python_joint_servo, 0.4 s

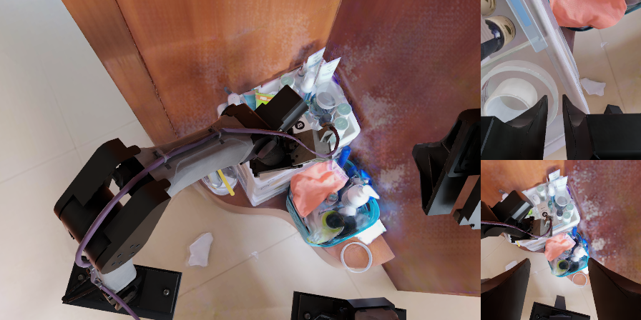R joints 12 75 138 -94 -1 -1, 198 -184 702, 83 20 -52, 24 -97 0, 60. L joints -38 108 72 -35 15 36, 290 -27 269, 9 -39 -92, -97 -23 0, 15. Camera 49 0 1028, 31 5 -95, 16 -99 0
right.servo_j([0.218, 1.314, 2.410, -1.636, -0.013, -0.014])
right.gripper.move(0.060)
left.servo_j([-0.664, 1.891, 1.250, -0.604, 0.254, 0.634])
left.gripper.move(0.015)

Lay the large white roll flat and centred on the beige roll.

right.servo_j([0.216, 1.313, 2.399, -1.619, -0.013, -0.003])
left.servo_j([-0.651, 1.869, 1.304, -0.646, 0.256, 0.648])
